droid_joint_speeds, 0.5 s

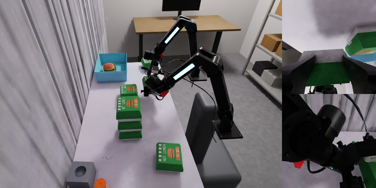R joints -12 106 50 -22 -39 -97, 339 -209 94, 29 58 -76, -95 9 -30, 11. L joints -32 118 65 -4 32 49, 342 -64 98, 13 -71 -69, 99 5 12, 59. Camera 473 818 794, -5 -78 -62, -100 7 0

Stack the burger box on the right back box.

[0.02, 0.30, 0.67, -0.35, 0.00, 0.02, 0.88, 0.08, 0.33, 0.81, -0.59, 0.01, 0.12, 0.28]
